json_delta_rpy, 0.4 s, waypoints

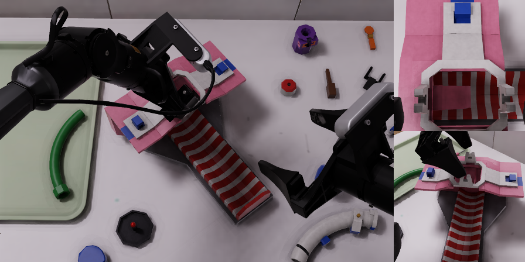R 249 -122 250, 58 66 -48, 73 -68 -5, 100. L 389 49 165, 32 -42 -85, -78 -62 1, 87. Camera -28 -8 864, 43 2 -90, 2 -100 -1

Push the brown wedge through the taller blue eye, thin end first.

{"right": {"position": {"x": 26.4, "y": -9.3, "z": -20.1}, "rotation": {"roll": -3.1, "pitch": 6.9, "yaw": -3.8}}, "left": {"position": {"x": -17.4, "y": 20.6, "z": 12.7}, "rotation": {"roll": -2.1, "pitch": 1.2, "yaw": -1.2}}}
